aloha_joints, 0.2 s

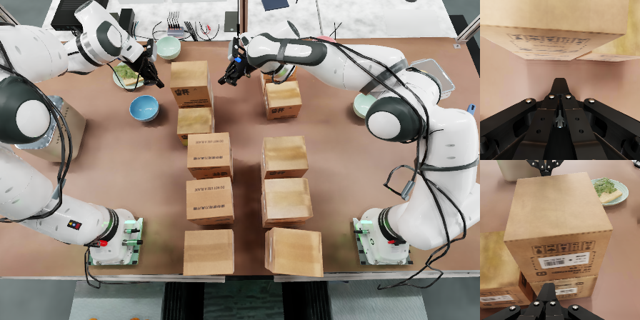R joints 28 45 18 -79 43 145 -80, 569 103 207, -2 72 -69, 100 -3 -6, 0. L joints -20 13 11 -117 -29 125 92, 558 361 202, -7 -35 -93, -99 -8 11, 1. Camera -96 15 1025, 36 1 -93, 0 -100 -1
[-0.356, 0.221, 0.187, -2.045, -0.507, 2.177, 1.597, 0.01, 0.486, 0.783, 0.321, -1.382, 0.748, 2.533, -1.391, 0.00]

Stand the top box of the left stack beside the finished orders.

[-0.341, 0.273, 0.178, -1.967, -0.544, 2.136, 1.639, 0.00, 0.513, 0.859, 0.295, -1.264, 0.715, 2.495, -1.353, 0.00]
